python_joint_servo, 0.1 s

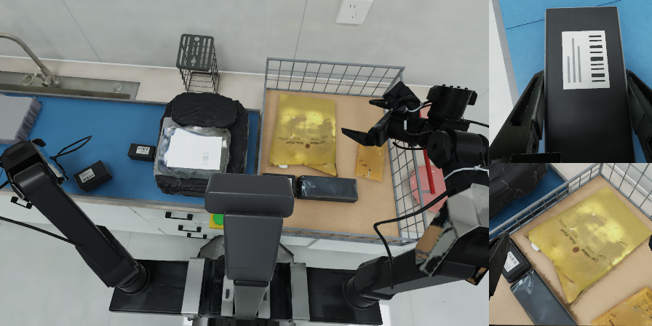R joints -8 85 -88 38 46 -35, 357 -255 350, 58 64 -50, 74 -67 -1, 106. L joints 46 118 -45 -39 17 -23, 272 698 89, 23 78 -59, 96 -28 1, 54. Camera -41 2 936, 41 3 -91, 6 -100 0
right.servo_j([-0.134, 1.479, -1.539, 0.665, 0.795, -0.607])
right.gripper.move(0.106)
left.servo_j([0.803, 2.060, -0.779, -0.673, 0.296, -0.408])
left.gripper.move(0.054)

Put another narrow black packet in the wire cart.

left.servo_j([0.795, 1.981, -0.803, -0.567, 0.273, -0.399])
left.gripper.move(0.012)
